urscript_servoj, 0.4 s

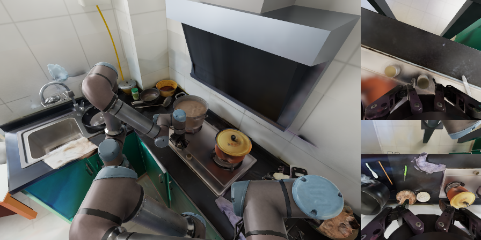R joints 44 -126 111 -95 -71 -42, 371 -421 405, 46 -1 -89, 1 100 0, 87. L joints 54 -84 131 -137 -90 -55, 411 212 35, 1 0 -100, -34 94 0, 52. Camera -48 -361 999, 45 56 -69, 78 -63 0
servoj([0.7626, -2.1958, 1.9422, -1.6498, -1.2425, -0.7311]) # right
rq_move(1) # right
servoj([0.9385, -1.4605, 2.2904, -2.3995, -1.5728, -0.9676]) # left
rq_move(105) # left

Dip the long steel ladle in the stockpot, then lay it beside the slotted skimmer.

servoj([0.8484, -1.5950, 2.4080, -2.5348, -1.4370, -1.0476]) # left
